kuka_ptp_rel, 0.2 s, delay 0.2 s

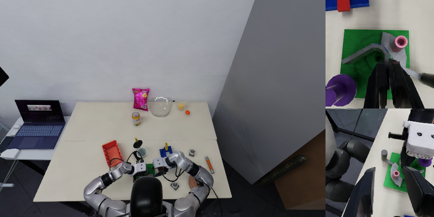R joints -66 -56 35 -23 43 46 72, 208 -11 183, -27 72 -64, 94 34 -2, 35. L joints -48 62 -45 -26 -37 47 -44, 244 55 61, 5 -63 -78, -100 -9 0, 5. Camera -107 -39 1089, 65 -2 -76, -2 -100 2

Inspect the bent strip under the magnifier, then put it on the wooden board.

R: PTP_REL {A1 7.21, A2 -2.93, A3 -7.45, A4 -0.77, A5 2.88, A6 -5.32, A7 -2.63}
R: GRIP(25.5)
L: PTP_REL {A1 3.95, A2 0.55, A3 4.93, A4 2.99, A5 -4.73, A6 -3.88, A7 -1.76}
L: GRIP(0.0)
